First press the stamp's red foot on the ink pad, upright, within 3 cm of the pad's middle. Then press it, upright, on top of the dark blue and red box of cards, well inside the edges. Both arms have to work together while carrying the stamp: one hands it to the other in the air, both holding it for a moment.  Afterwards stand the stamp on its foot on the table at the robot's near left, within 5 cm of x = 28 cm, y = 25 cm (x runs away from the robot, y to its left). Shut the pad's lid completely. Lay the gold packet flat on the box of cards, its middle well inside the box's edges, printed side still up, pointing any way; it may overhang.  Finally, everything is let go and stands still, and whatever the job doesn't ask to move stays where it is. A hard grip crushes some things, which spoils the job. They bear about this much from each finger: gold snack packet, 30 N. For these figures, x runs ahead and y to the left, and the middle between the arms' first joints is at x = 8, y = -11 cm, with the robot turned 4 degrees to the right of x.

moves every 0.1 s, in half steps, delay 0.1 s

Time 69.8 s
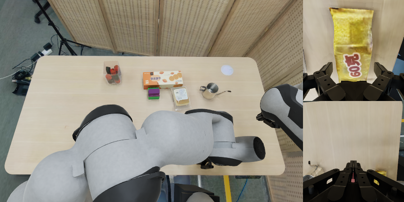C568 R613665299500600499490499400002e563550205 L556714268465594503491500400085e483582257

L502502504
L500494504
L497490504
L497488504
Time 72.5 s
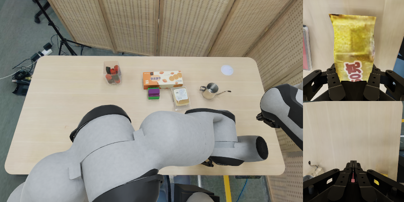C568 R614665300500600500490500400002e563550205 L555707270467594505491502400052e479577255

L382438505495494503500
L379458504494494501500
L383474503495492498500
L386484501495490498500
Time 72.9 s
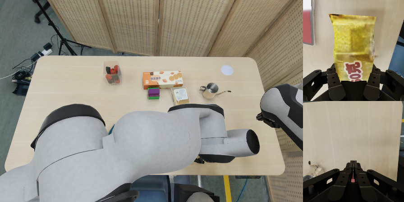C568 R614665300500600500490500400002e563550205 L540699273465594504494502400052e470568251

L412488495495492498500
L413490496495492498500
L413490496494490496500
L404492501496488496500
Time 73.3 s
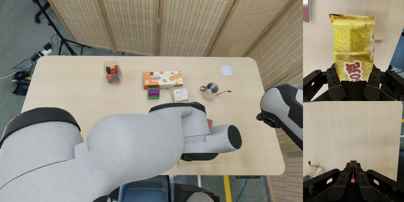C568 R614665300500600500490500400002e563550205 L527699275464593502499502400052e463562247

L418492501496490496500
L412490504496490497500
L409490505496490497500
L401490507496490497500
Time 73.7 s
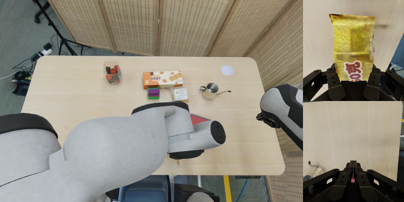C568 R614665300500600500490500400002e563550205 L517699276464593500503501400052e458559244

L418492505497492495500
L413492505497490495500
L411492504497490495500
L403492506498488496500
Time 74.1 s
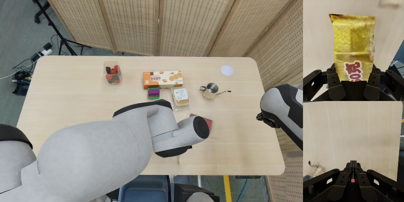C568 R614665300500600500490500400002e563550205 L505699278464593498508501400052e453556239

L420492504498490496500
L418490505498490496500
L415492504497490495500
L405492507497488495500
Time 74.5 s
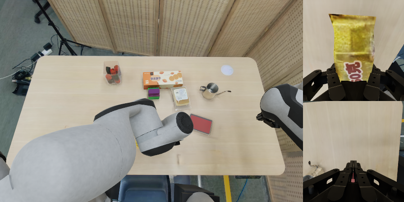C568 R614665300500600500490500400002e563550205 L493699280464593496513501401052e449554235

L420492504497490495500
L418494505500490496500
L416496506500490496500
L407498506500490496500
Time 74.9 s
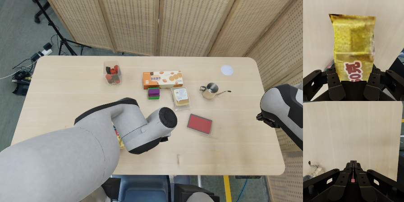C568 R614665300500600500490500400002e563550205 L481699282464593494519501402052e445552231

L424498504498492496500
L420506506500494496500
L419514507500494496500
L413522510
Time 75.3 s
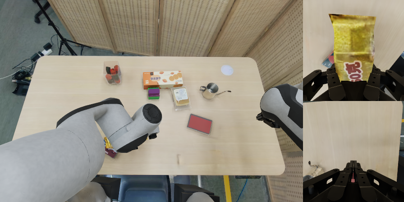C568 R614665300500600500490500400002e563550205 L468700283466594491524500403052e442551229

L428518509
L438524506
L452528506
L460532504
